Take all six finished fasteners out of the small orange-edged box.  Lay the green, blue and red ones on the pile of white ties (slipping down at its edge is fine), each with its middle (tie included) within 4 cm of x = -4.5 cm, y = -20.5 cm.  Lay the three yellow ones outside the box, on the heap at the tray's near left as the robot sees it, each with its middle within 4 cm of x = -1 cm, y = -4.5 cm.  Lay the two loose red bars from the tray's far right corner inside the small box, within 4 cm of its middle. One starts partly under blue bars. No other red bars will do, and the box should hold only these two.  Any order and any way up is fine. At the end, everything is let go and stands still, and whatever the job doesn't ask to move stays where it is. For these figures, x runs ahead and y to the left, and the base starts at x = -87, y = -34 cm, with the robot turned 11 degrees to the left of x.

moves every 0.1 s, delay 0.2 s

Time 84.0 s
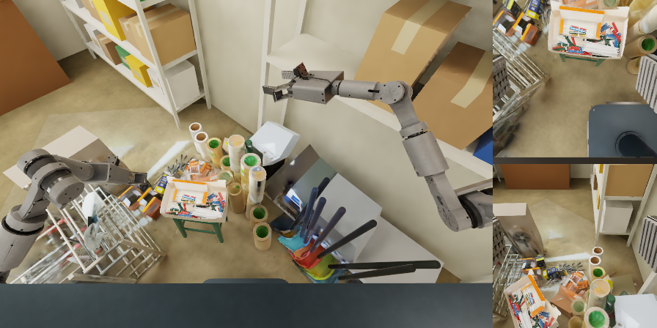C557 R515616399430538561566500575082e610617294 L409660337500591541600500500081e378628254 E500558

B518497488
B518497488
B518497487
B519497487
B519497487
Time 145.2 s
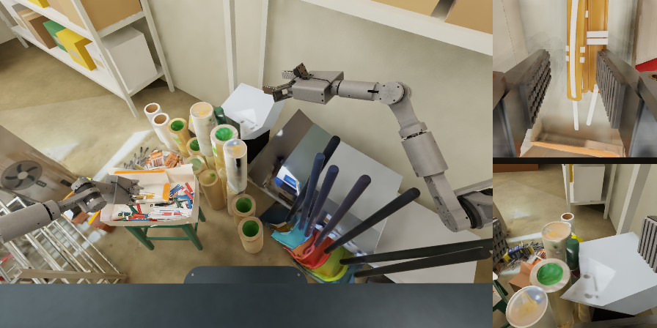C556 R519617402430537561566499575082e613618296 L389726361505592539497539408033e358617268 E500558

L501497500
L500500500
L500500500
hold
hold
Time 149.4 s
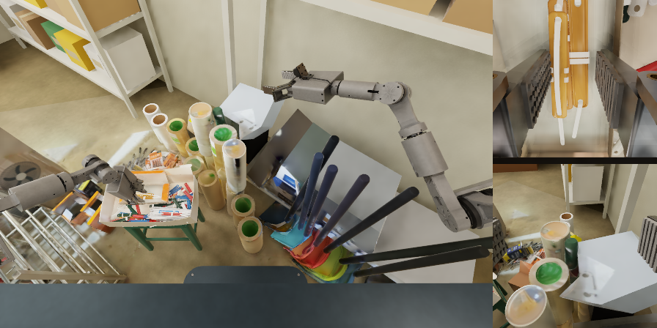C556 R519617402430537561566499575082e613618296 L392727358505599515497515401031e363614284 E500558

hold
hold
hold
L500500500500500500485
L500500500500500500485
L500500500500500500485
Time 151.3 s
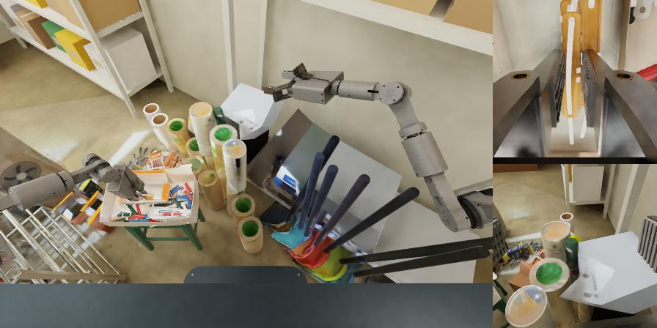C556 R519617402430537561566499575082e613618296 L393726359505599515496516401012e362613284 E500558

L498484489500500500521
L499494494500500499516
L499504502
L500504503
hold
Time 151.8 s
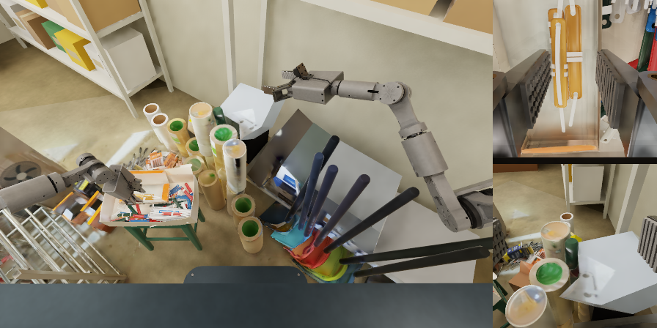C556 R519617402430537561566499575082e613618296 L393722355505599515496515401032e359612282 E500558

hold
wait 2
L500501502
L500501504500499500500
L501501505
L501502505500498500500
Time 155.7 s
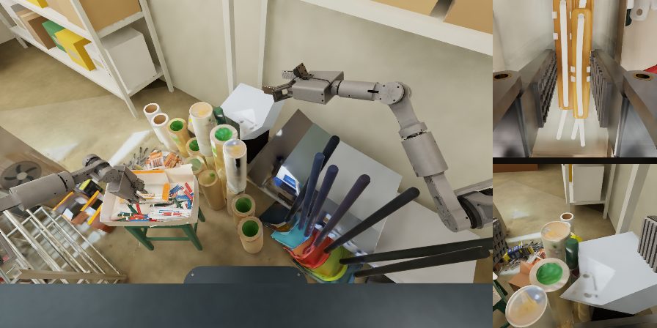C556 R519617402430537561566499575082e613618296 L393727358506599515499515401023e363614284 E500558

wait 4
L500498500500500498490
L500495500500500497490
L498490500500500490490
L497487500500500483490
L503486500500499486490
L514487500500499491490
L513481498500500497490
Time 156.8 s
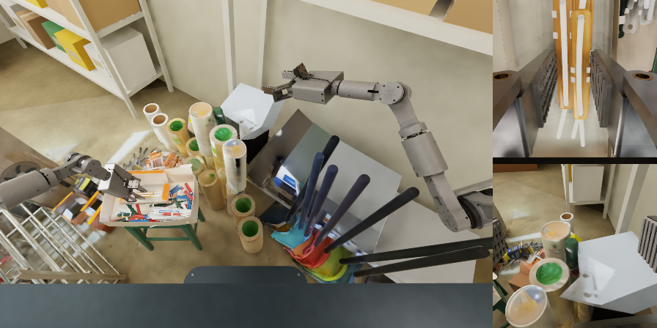C556 R519617402430537561566499575082e613618296 L393722358522596515501515401023e357611282 E500558

L507474497500501501490
L503484497
L499496499
hold
hold
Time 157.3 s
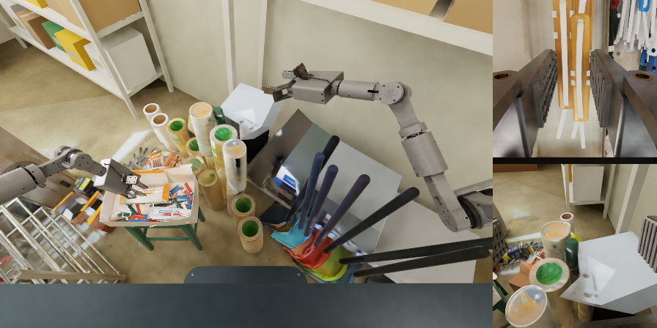C556 R519617402430537561566499575082e613618296 L399713357527595514501515401023e353610280 E500558

hold
L495502491498501511490
L489503481495501521490
L486505476494503519490
L485507476493503514490
L478514472492501506490
L476518471492501500490
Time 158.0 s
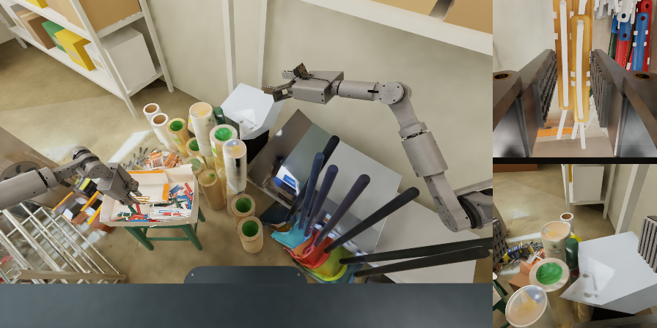C556 R519617402430537561566499575082e613618296 L393716348503600506497506400023e355610282 E500558

L483521481495500499490
L493524493
L498519498
L501514498
L501507499499500500514
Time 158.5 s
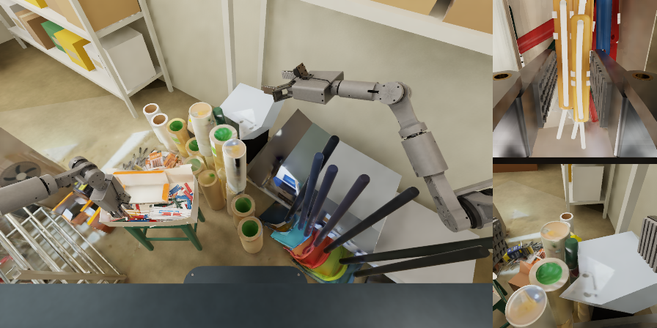C556 R519617402430537561566499575082e613618296 L383725339500600498496498400023e356611280 E500558

L501502500499500500508
L501500501500500500505
hold
hold
hold
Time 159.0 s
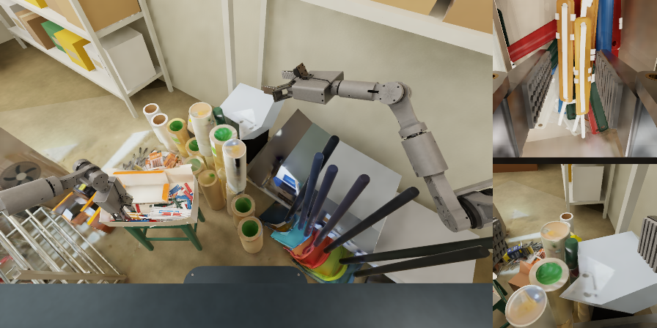C556 R519617402430537561566499575082e613618296 L384728339500600497496497400031e357612281 E500558

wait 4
L500483501
L500466501
L519468507504505500500
L538477511507510500500
L550487512507513499500
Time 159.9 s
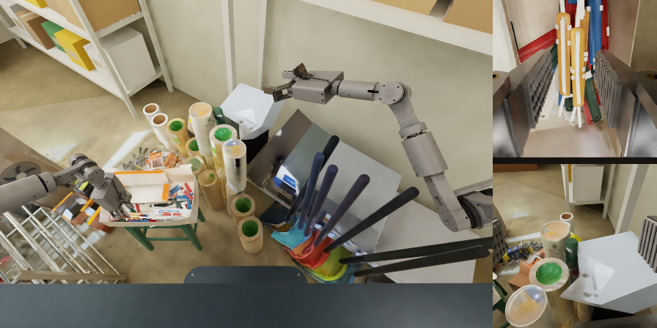C556 R519617402430537561566499575082e613618296 L386719340500600498495498400030e355611281 E500558

L553494514507514499500
L554497517506516499500
L555498518504518499500
L551498524503522499488
L547498529502526499488
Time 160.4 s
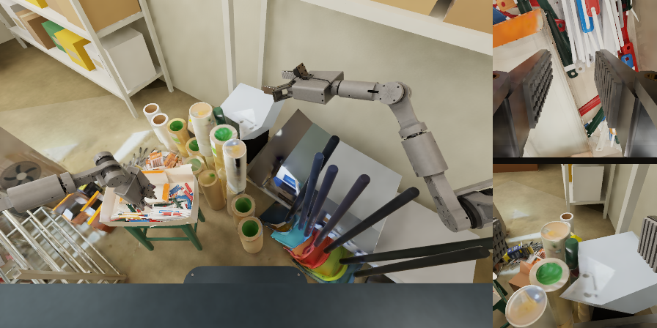C556 R519617402430537561566499575082e613618296 L411714347503600509470509405030e363613286 E500558

L539501533501527500492
L534503535500526500500
L521510523500515500500
L511515513501504500500
L506515505
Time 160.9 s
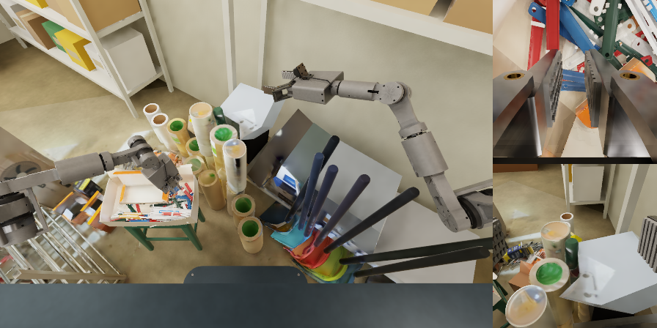C556 R519617402430537561566499575082e613618296 L432715362508599509431512428016e379610301 E500558

L504512503
L503506502
L501502501
hold
hold
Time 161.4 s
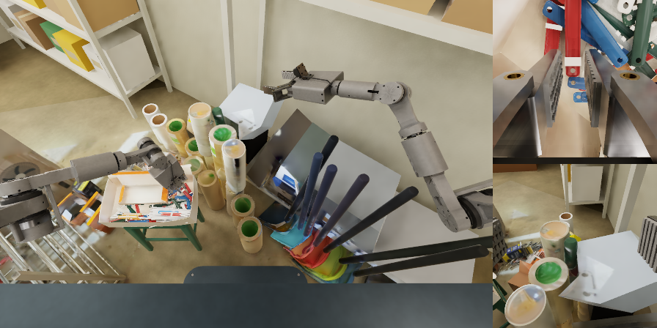C556 R519617402430537561566499575082e613618296 L434721364507599509430511429016e386611303 E500558

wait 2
L500502500
L500504500
L501505500
L501505500
L500505501
L500505501
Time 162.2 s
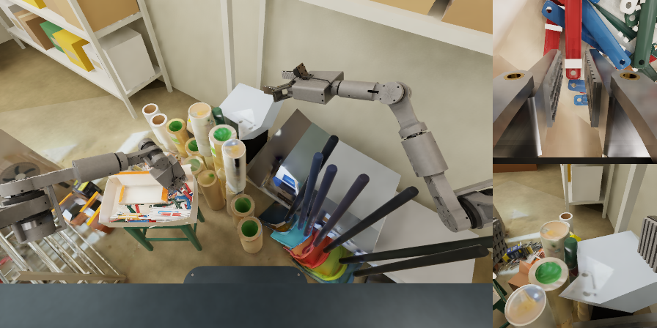C556 R519617402430537561566499575082e613618296 L434723364507599509430511429016e387611303 E500558

L500503500
L501503500
L501504500
L500505500
L500506500
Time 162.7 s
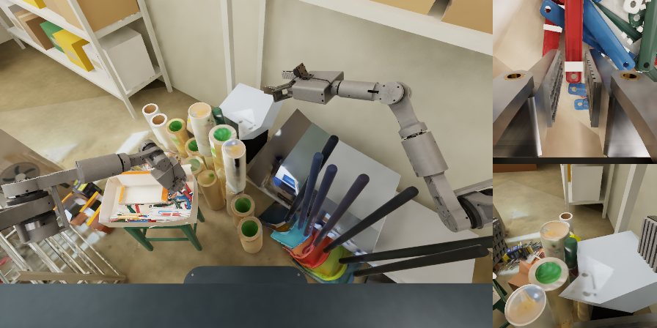C556 R519617402430537561566499575082e613618296 L434725365507599509430511429016e389611303 E500558

L500505501500499500500
L501505501
L501503500
L500502500
L500502500
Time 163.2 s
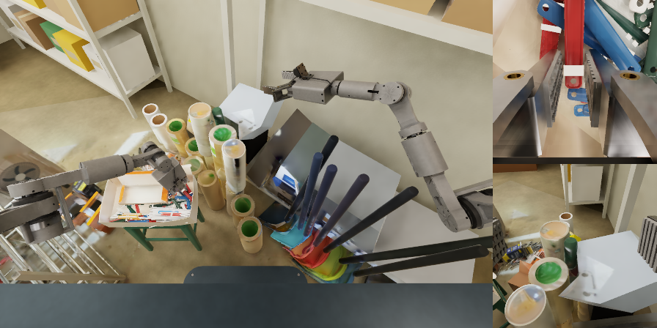C556 R519617402430537561566499575082e613618296 L434727365507599509431511429016e391612303 E500558

L500502500
L500502500
hold
L500502500
L500500500
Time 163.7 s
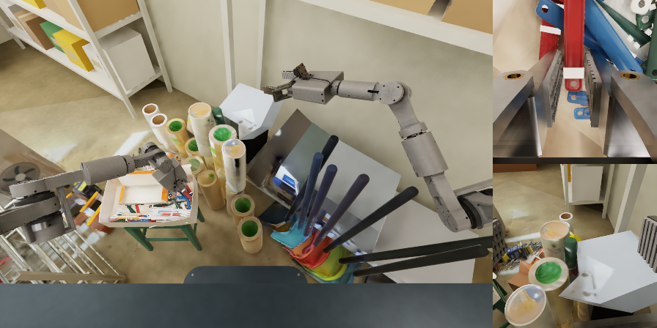C556 R519617402430537561566499575082e613618296 L434728365507599509431511429016e392612303 E500558

L500500500
hold
hold
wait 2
L500501500500500500490
L500501500500500500490
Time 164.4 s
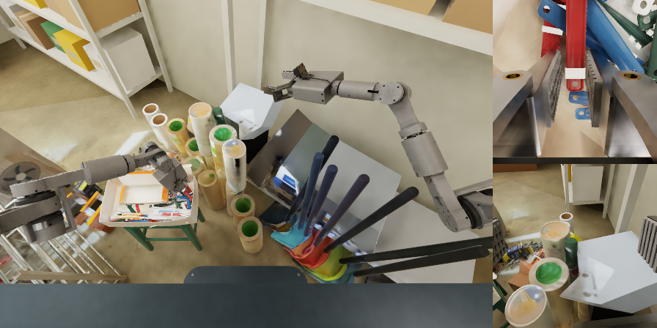C556 R519617402430537561566499575082e613618296 L435728365508599509431512429016e392612303 E500558

L500501500500500500494
hold
hold
hold
L498477498500500500504
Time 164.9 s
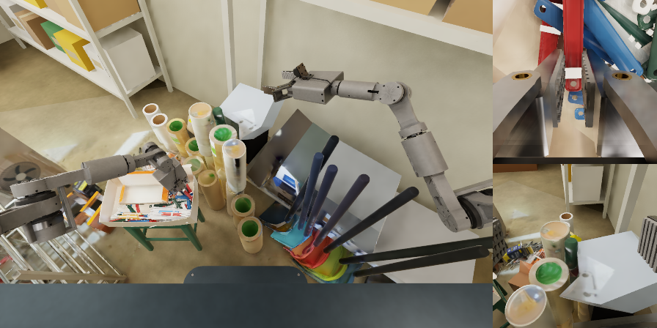C556 R519617402430537561566499575082e613618296 L435728365508599509431512429011e391612303 E500558

L496453496
L496469498
L497492502
hold
hold
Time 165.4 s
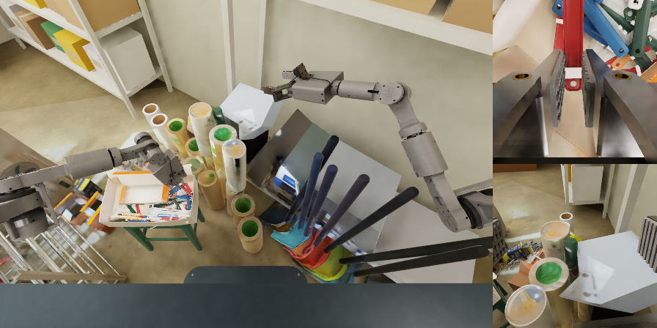C556 R519617402430537561566499575082e613618296 L434716365508599510430512429011e383610304 E500558

hold
hold
hold
hold
hold
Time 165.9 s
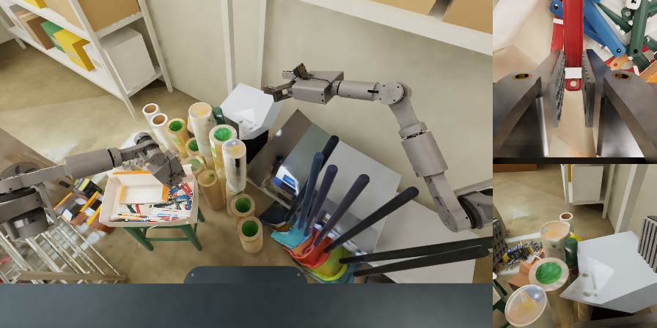C556 R519617402430537561566499575082e613618296 L434716365508599510430512429011e382610303 E500558

L490498494501491499500
L481496489502482499500
L470496484502477499500
L465495482503474498500
L456500486502475497500
L449504491500477496500
L444507499499481496500
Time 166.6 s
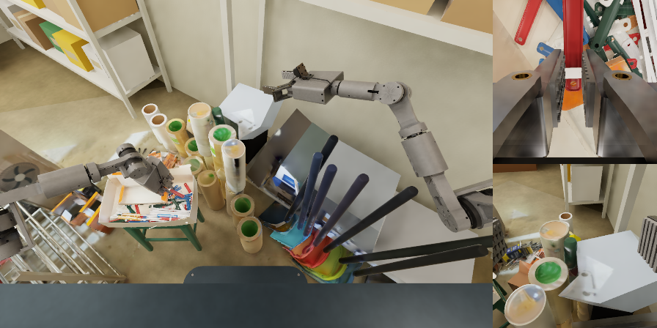C556 R519617402430537561566499575082e613618296 L422714358507599516461517409011e370613292 E500558

L445509503499485496500
L446510505499486496500
L447511505499486496500
L467517505500492497500
L487523505500497499500
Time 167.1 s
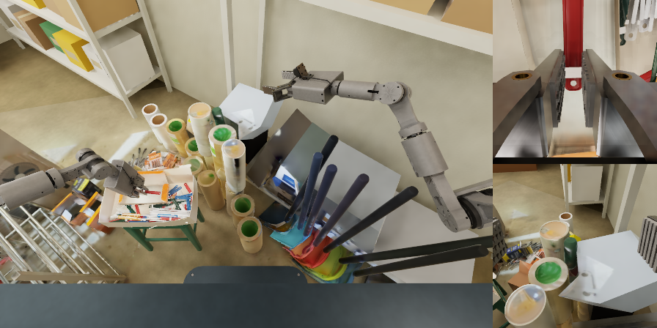C556 R519617402430537561566499575082e613618296 L395718359509598517493518402011e358612283 E500558

L496520503
L502514502
L501507501500500500514
L501502501500500500508
L500501501500500500505
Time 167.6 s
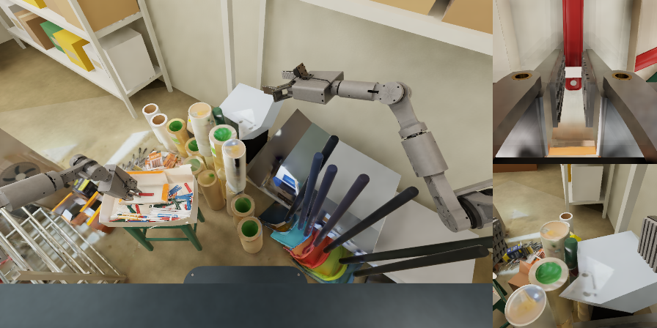C556 R519617402430537561566499575082e613618296 L387726360510598517499517402011e359612283 E500558

hold
hold
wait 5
L499485497
L498469494
L515472492502507501500
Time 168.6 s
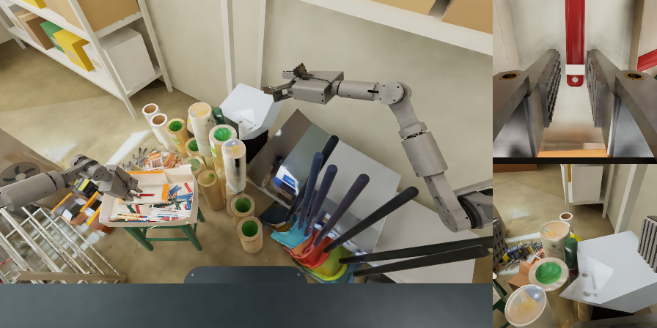C556 R519617402430537561566499575082e613618296 L388726360510598517498517401018e359612283 E500558

L532480489504513503500
L544488488505515503500
L548494488505516503500
L550496489506518503500
L552497491506519502500
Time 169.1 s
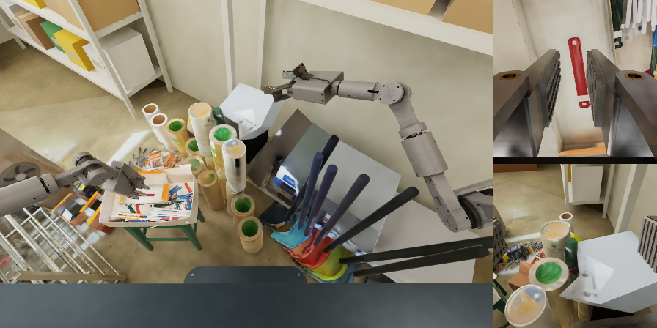C556 R519617402430537561566499575082e613618296 L402714357510597522480523405018e356612280 E500558

L546502503508521500482
L540505515510524498482
L533507521510524498491
L529508525510524497500
L527511525509521497500
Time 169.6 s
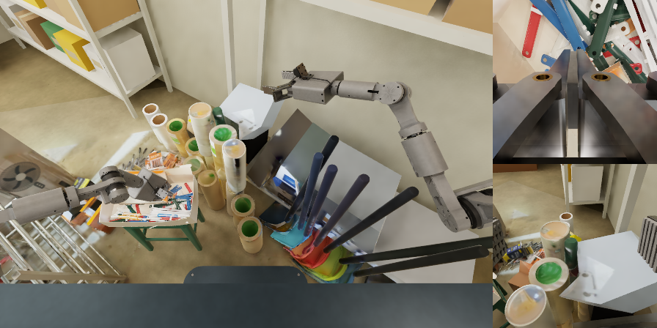C556 R519617402430537561566499575082e613618296 L427715357520593530445536425000e362615281 E500558

L524514524508518498500
L517513517505510499500
L510512510
L508510506
L507508505
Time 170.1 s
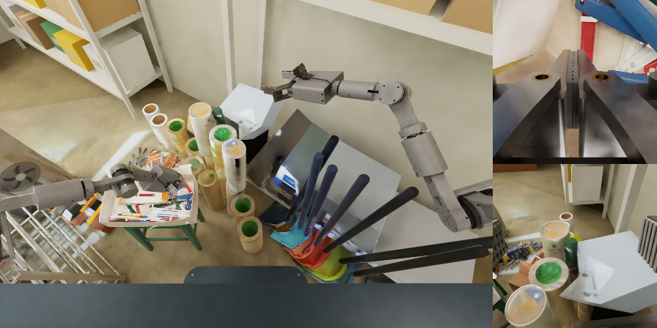C556 R519617402430537561566499575082e613618296 L437721369533588535427547450000e368613290 E500558

L504504503
L501502501
hold
hold
hold
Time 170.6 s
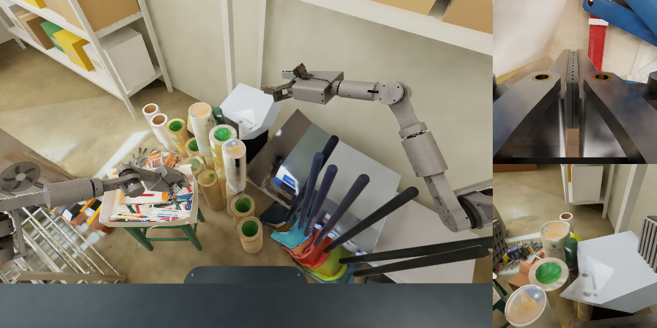C556 R519617402430537561566499575082e613618296 L439723371533588535427547450000e372614292 E500558

hold
L501502500
L502503501
L502504502
L502504502499499500500
L501503501
L501503501
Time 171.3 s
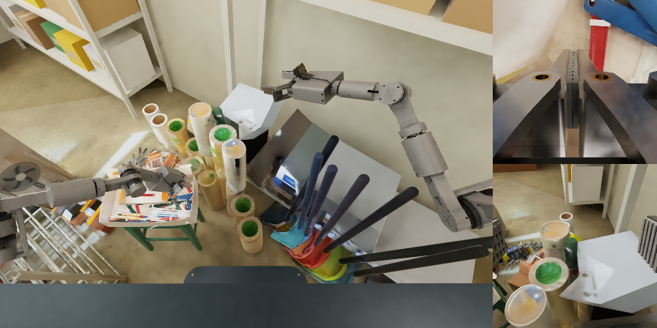C556 R519617402430537561566499575082e613618296 L440725371533588535428547449000e373614293 E500558

L501504501
L502504502
L502504502
L502503501
L501502500
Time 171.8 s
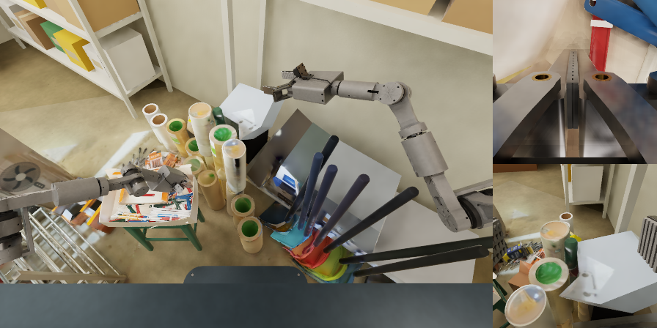C556 R519617402430537561566499575082e613618296 L441726372532588534428546449000e376614293 E500558

L500502501
L500502501
L501501501
L501502500
hold
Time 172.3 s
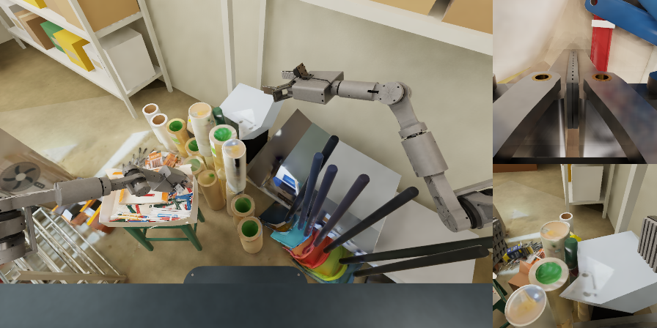C556 R519617402430537561566499575082e613618296 L441727372532588534428546449000e377614294 E500558

L501502500
L500500500
L500500500
hold
hold
